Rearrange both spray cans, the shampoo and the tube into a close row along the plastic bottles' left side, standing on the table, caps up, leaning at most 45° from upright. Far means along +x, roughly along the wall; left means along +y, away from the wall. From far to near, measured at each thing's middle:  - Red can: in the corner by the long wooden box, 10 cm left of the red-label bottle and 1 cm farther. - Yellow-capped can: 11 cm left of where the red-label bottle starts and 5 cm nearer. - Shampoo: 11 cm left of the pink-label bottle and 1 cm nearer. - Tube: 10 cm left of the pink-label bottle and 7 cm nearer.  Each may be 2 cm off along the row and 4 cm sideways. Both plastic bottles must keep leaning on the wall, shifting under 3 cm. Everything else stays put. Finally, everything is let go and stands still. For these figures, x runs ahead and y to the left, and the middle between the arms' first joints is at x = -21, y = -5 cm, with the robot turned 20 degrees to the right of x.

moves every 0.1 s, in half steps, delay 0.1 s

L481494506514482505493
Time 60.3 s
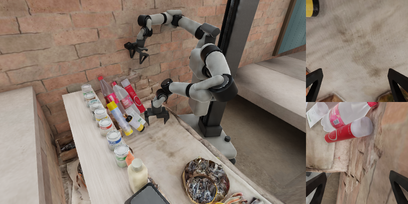C534 R469590511472596498431482570090e540534559 L502656429502600500599498510090e560568381

R500500496 L457484512525464510493
R500500496 L447484511529456513488
L459492512531456509492
L459494508531454509488e502500496
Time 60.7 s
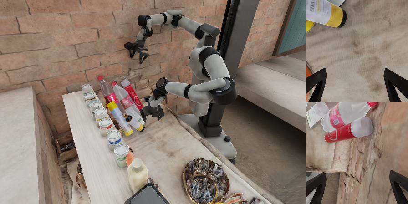C534 R469590511472596498431482570090e540534559 L493652434491597521593501537074e560570379

L453490504531452511492e504492498
L445480507531454513488
L439476511531456515492
L447486507531454513488
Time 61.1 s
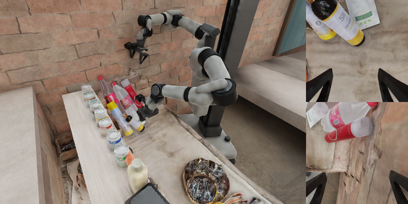C534 R469590511472596498431482570090e540534559 L481649436472589537576497565058e560572379

L451490510533454511492
L449490509533456511488
L445486507531456513493
L440490515533456511489
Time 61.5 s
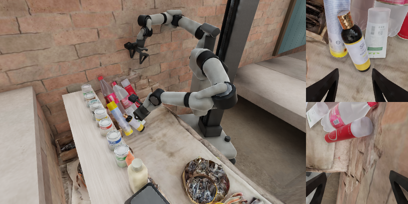C534 R469590511472596498431482570090e540534559 L471646438452576544552484584042e560576378

L436496520533456511492
L443516529521472508495e465546513
L455532534510490503500e458546520
L472520524
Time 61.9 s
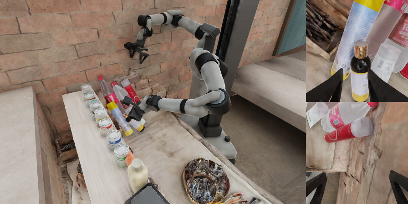C534 R469590511472596498431482570090e540534559 L462651442440567543533472590034e556583379

L483496512
L492492501
L494494499
L494494499
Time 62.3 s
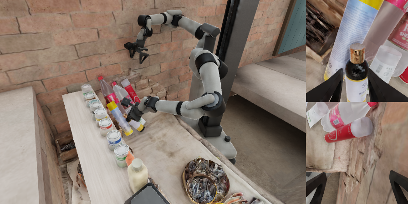C534 R469590511472596498431482570090e540534559 L460651444439566544534471590034e554586381

L494494497
L496494498
L498496498
hold
hold
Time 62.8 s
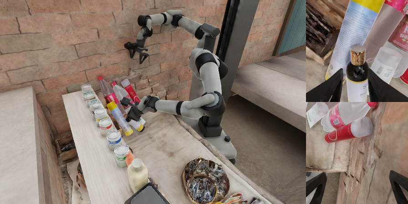C534 R469590511472596498431482570090e540534559 L459650444439566544534472590034e554587381

hold
L493504505507496517500
L489508511511492531500
L492528519511496517500
L492538523
L482528522
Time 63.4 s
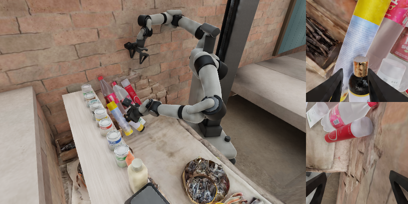C534 R469590511472596498431482570090e540534559 L455653445428554543534473590034e554591381

L482522524
L484518517
L489516515
L495514506
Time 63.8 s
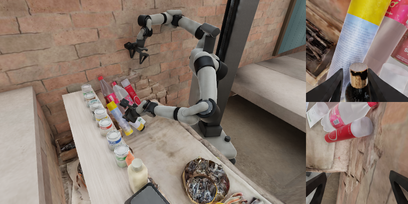C534 R469590511472596498431482570090e540534559 L451654449429554545536473589034e551595384

L500510500e494496503
L502508496e496492502
L501508494
L500508496
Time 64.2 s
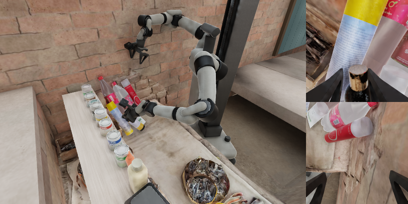C534 R469590511472596498431482570090e540534559 L451655450429554545536473589034e550596384

L500508496
L500508496
L500506496
L502504496
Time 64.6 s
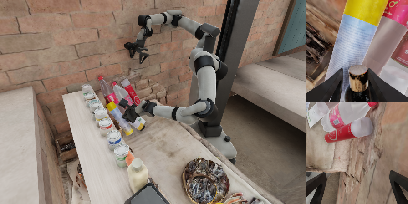C534 R469590511472596498431482570090e540534559 L451655450429554545536473589034e550596384

L502504496
L503508494
L507514495
L505512494498500500466
Re507490493 L505510494498500500466
Re507490493 L503510488496498500476
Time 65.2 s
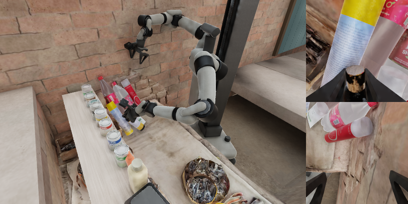C534 R470591511473596498431482570090e540534559 L451655451429553547537471589025e550596384

R498496498 L503512488496498498476
R496496498 L503512488496498498476
R500522480508484497500 L515492487
R504546460517466493500 L527472488
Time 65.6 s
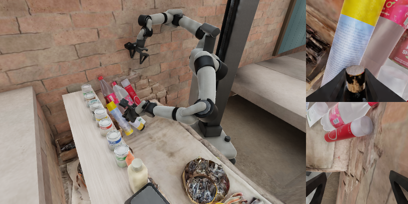C534 R468590511471596500430479568090e537535558 L451655450428553546536472589025e551594383

R513572441521452486500 L542442482498502500490
R514586439524448484500e434540472 L545412490502508502490
R514588439524448484495e456516454 L520402454502514504490
R516580437525446486495 L499408422500518504490
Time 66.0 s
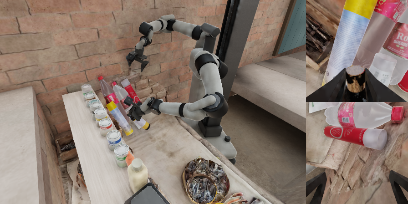C534 R470606500479598507409478536088e527540553 L460644444432554549539471587025e558582380

R510566431525446490495 L491418401498520504490
R510568435527446488500 L491422403500520502490
R508568436527446488500e488480411 L490426407500520502490
R506566438525446490500e488488413 L490426413500520502490
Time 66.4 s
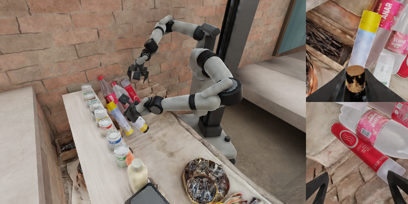C534 R471621487482597516402483495083e522540539 L458630423438554557550471582025e565568378

R508566438527446490500 L492440433498516502490
R507568440527448490500 L494454451498512502490
R509570443527448490494 L499476484500510502490
R507572442527446488494 L500486502
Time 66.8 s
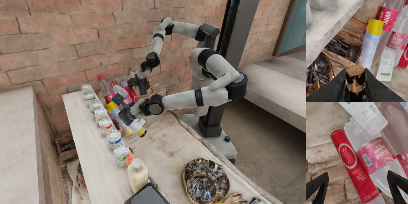C534 R471634473479595525410492457081e519541523 L456622411442554561556472578025e567563378

R509576445529446489495 L503492510
R509548471519470492500e488526455 L503492512e500494502
R511548469519470492500 L503492512
R499566466523458492500 L497488510
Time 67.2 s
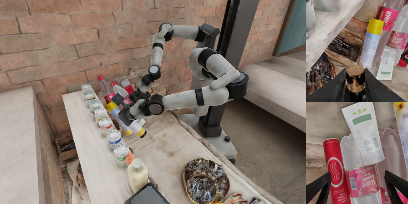C534 R472644464477592532426505433076e516548509 L457622411443554561556472578025e567563378

R502590456527448490500 L499494508
R506586480519468490500 L499496506
R493570507510488497500 L502498504
R488538523506498501500 L502500504
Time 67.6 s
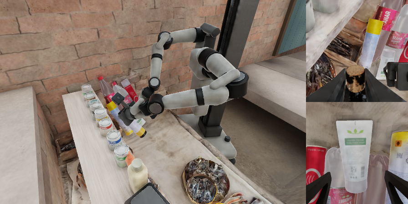C534 R472660458473589536444516419076e515556502 L457621411443554561557472578025e567563378

R492516517
R495500506
R495498506
R493498505
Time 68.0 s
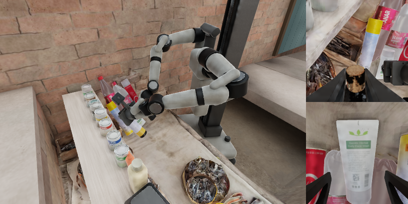C534 R471663460474589537444518419076e514559502 L457621411443554561557472577025e567562378

R493498505
R496498504
R498498502
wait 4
R487514513502502498500
R474528522505502494500
R478538526502504496500
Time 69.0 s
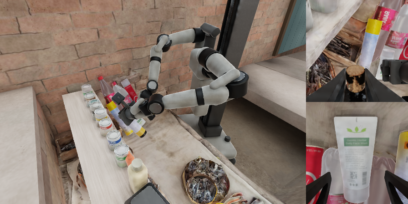C534 R467664461474589538444518419076e513560502 L457621411443554562557472577025e567563378

R492544521
R499540514
R495536512
R495528510
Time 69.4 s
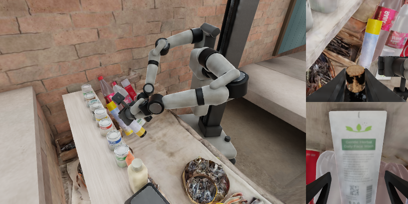C534 R465671466475588539443520420076e512565503 L457621411443554562557472577025e567563378

R499524506
R502516500
R502508498
R502504496
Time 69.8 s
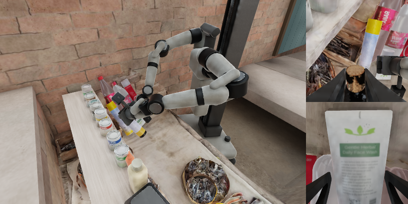C534 R465674467475589540443520420076e511567503 L457621411443554562557472577025e567563378

R502504498
R500504498
R502504498
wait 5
R500500500500500500460
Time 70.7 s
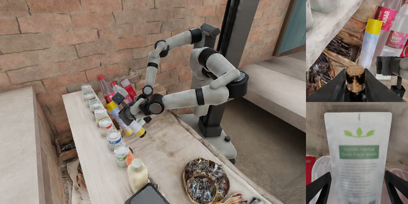C534 R465674467475589539443520420076e511568503 L457621411443554562557472577025e567563378

R500500500500500500460
R500500500500500498460
R500500500500500498460
R500500500500500500460
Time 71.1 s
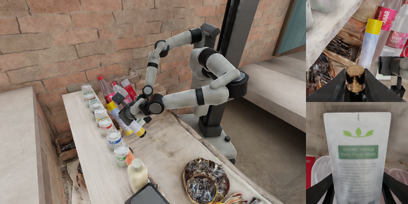C534 R465674467475589539444520420061e511568503 L457621411443554562557472577025e567563378

R500500500500500500460
R512482495
R525464488
R534458507495496512490
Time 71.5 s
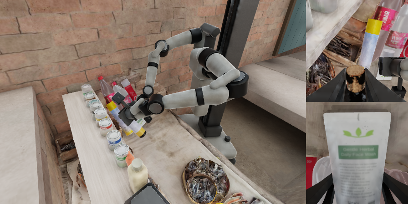C534 R469673466476589539445521419061e511565504 L457621411443554562557472577025e567563378

R526454528490492525490
R515474552489492529490
R502488564489492529490
R494492540494496518490
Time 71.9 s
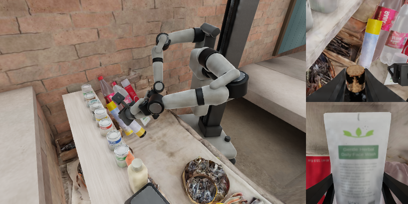C534 R475668472458586529449505414061e513558508 L457621411443554562557472577025e567563378

R493490515499500506490
R486488497
R490490495
R490492497
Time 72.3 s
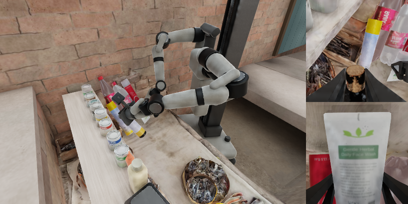C534 R475668475457585529449504414061e513557511 L457621411443554562557472577025e567563378

R492492497
R494492497
R496494500
hold
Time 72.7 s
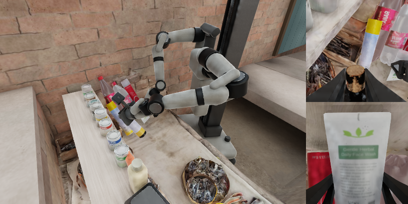C534 R474667474456585529449503414061e513557510 L457621411443554562557472577025e567563378

hold
hold
R500512500
R500526500498502502490
R500532502
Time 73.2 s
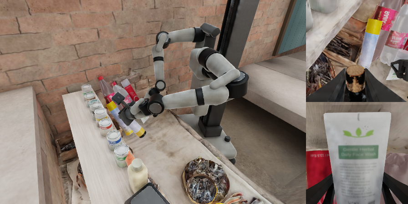C534 R472668474455584529448502415061e512558510 L457621411443554562557472577025e567563378

R510534501
R504520500
R502510500
R500506500
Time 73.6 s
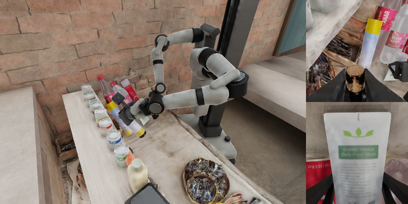C534 R473672474456585529448502415061e511561510 L457621412443554562557472577025e567563378

R500506500
R502506502
R502506502
R502504502
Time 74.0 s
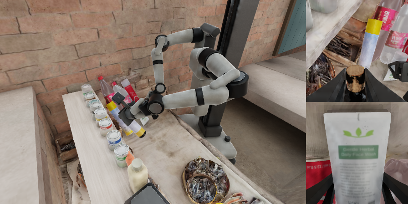C534 R473672474456585529448502415061e511561510 L457621412443554562557472577025e567563378

hold
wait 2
R500506500
R500510500
R500514500
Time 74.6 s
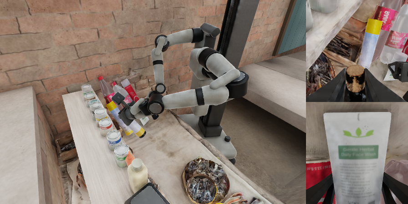C534 R473673475455585529448502415061e511562510 L457621412443554562557472577025e567563378

R500500500
R500500500
R500498500
R502498500
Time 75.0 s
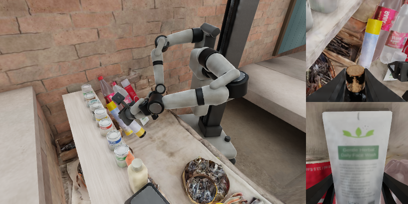C534 R473673475455584529448502415061e511562510 L457621412443554562557472577025e567563378

R502496500
hold
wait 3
R500500502500502500514
R500500502500502500514
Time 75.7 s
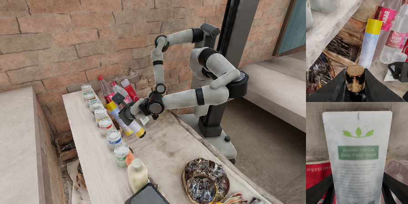C534 R473673475455585529448502414061e511562510 L457621412443554562557472577025e567563378

R500500502500502500513
hold
hold
hold
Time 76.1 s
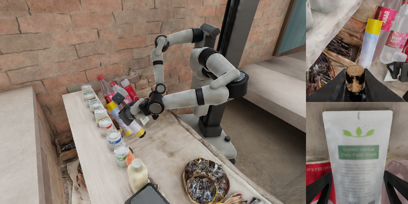C534 R473673475455585529448502415073e512561510 L457621412443554562557472577025e567563378

hold
R511482493
R519464488
R526446482
R528440484
R525426510494512495500 L499508530498500504490
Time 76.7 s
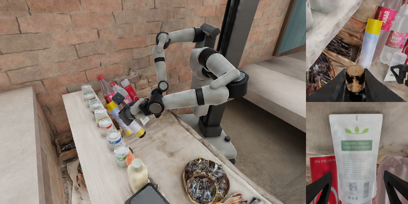C534 R479664471455585528449501414073e514554512 L457621412443554562557472577025e567563378

R523412534487522491500 L501516558495500506490
R510400571481534484506 L501526602493504509490
R508396587476540480506 L503538623491504511490
R508394593474544480506 L504540637491504513490
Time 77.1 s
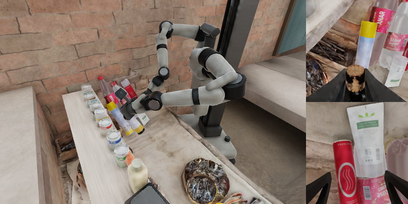C534 R484646480471593523433497426079e522541527 L456625429439553559560482578025e563567379

R510394593474544480500 L503542639491502513490
R512394587474542480505 L502544635493502513490
R512392585472542479500 L502544637493504511490
R513394581472542479506 L492552616495504508490
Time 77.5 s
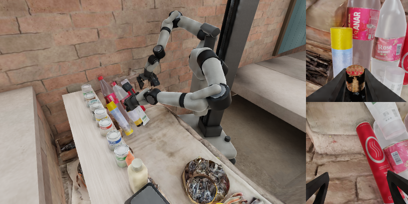C534 R487625498491599510414498450084e539532551 L456633455435551556562493578025e554580381

R513396581472540479500 L481554599498502504490
R510416565477532484500 L470558566
R505434555483528488500 L471556550
R508466525491514493500 L486536525
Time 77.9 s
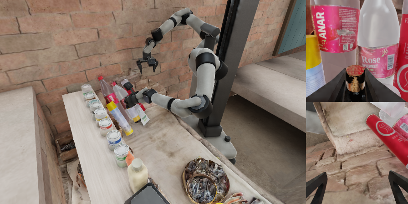C534 R489608512504600495404503472088e556530563 L452643472435550557563495577025e544593387

R504488504 L497518506
L500506496
R502500496 L501508494
R502500496 L501508494
R502500496 L499508492
